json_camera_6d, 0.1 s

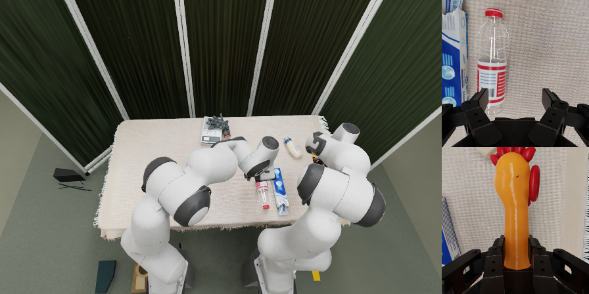R 518 107 1235, -3 56 83, 100 5 1, 27. L 180 156 1207, -4 53 85, -99 12 -12, 71. Camera 1245, 3 -54 -84
{"right": {"position": [0.518, 0.107, 1.235], "rotation": [0.039, -0.826, 0.562, 0.999, 0.051, 0.005], "gripper": 0.027}, "left": {"position": [0.180, 0.156, 1.207], "rotation": [0.166, 0.839, -0.518, -0.985, 0.118, -0.125], "gripper": 0.071}}

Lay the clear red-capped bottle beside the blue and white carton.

{"right": {"position": [0.473, 0.104, 1.230], "rotation": [-0.073, -0.836, 0.544, 0.997, -0.044, 0.068], "gripper": 0.000}, "left": {"position": [0.140, 0.162, 1.195], "rotation": [0.199, 0.825, -0.530, -0.980, 0.154, -0.129], "gripper": 0.071}}
